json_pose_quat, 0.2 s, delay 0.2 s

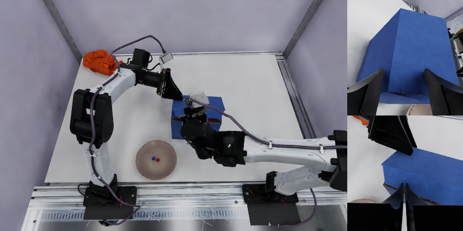R 227 11 235, 93 26 -26, 26 -97 -2, 0. L 344 30 192, -16 -97 -18, -74 -1 67, 64. Camera -137 47 855, 50 1 -86, -1 -100 -2
{"right": {"position": [0.227, 0.011, 0.235], "rotation": [0.088, -0.789, -0.097, -0.600], "gripper": 0.000}, "left": {"position": [0.344, 0.030, 0.192], "rotation": [0.604, 0.679, -0.362, 0.208], "gripper": 0.064}}

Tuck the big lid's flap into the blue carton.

{"right": {"position": [0.235, 0.008, 0.220], "rotation": [0.083, -0.789, -0.106, -0.600]}, "left": {"position": [0.345, 0.030, 0.194], "rotation": [0.604, 0.677, -0.364, 0.211]}}
